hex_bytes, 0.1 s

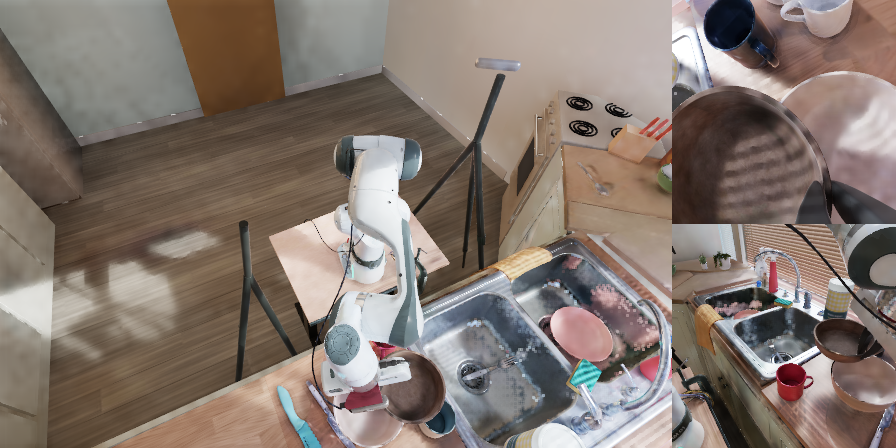R 99 964 258, 27 96 3, -96 27 -12, 9. Camera 1124, 0 77 64, 100 0 0

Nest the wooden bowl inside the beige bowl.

80C88E7E67FB8017F2FFF
